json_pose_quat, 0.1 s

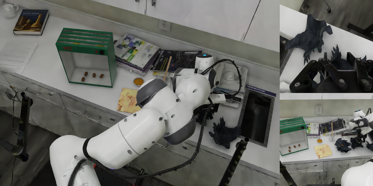R 628 -251 86, -29 -31 -91, -50 86 -13, 56. Camera -135 -285 1227, 52 28 -80, 47 -88 0
{"arm": {"position": [0.628, -0.251, 0.086], "rotation": [0.180, 0.240, -0.947, 0.116], "gripper": 0.056}}

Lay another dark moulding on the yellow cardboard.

{"arm": {"position": [0.625, -0.250, 0.083], "rotation": [0.186, 0.244, -0.946, 0.107]}}
